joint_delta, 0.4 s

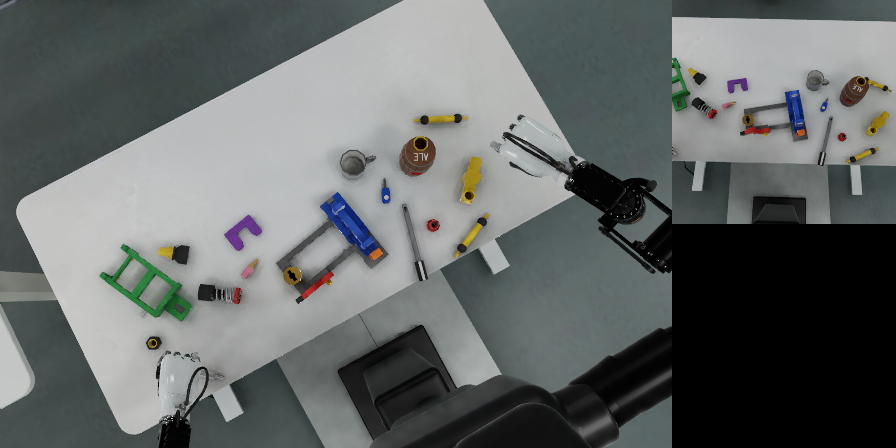R joints 36 -82 51 105 -103 18 6, 408 -352 254, 4 37 -93, 93 32 17, 26, tips -67 133 179, -67 175 195, -65 125 143, -84 131 131, -103 137 120. L joints -22 68 -25 -79 131 21 -10, 345 421 23, 1 0 -100, 77 -63 0, 24, tips 39 115 195, 42 172 209, 45 124 155, 66 127 146, 87 134 139. Camera 343 54 1395, 9 -5 -99, -48 -88 0

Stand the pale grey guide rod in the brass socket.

R500500500500500500500503t500501500i500500500 L488472529535504519504476t500504500i500493499
